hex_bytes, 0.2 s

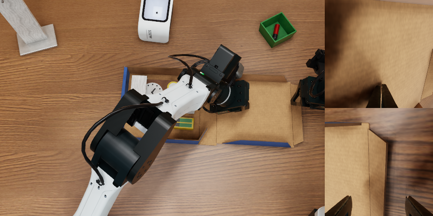R 330 871 307, -30 95 4, 95 30 -5, 53. L 186 891 309, 66 75 -2, 75 -66 -4, 0. Camera 905, -4 95 32, 100 4 0

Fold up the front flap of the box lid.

7FE8067EA7F780B7F97188007FC7FD800800800FFF
